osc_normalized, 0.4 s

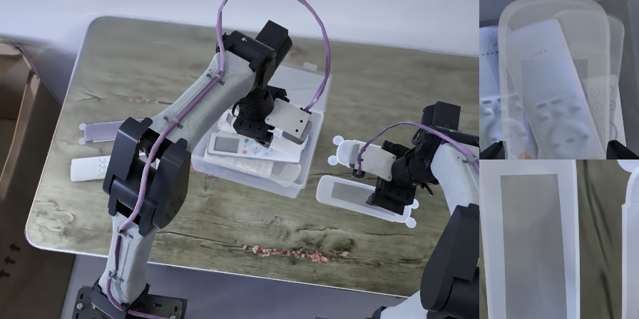R 309 -221 69, 8 30 -95, 98 -17 3, 78. L 365 4 126, -9 -29 -95, -95 31 -1, 43. Camera -13 15 949, 36 5 -93, 13 -99 0

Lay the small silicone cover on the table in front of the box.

[0.106, 0.310, 0.445, 0.043, 0.000, -0.001, -0.74, -0.393, 0.162, 0.023, 0.003, 0.011, 0.137, 0.35]
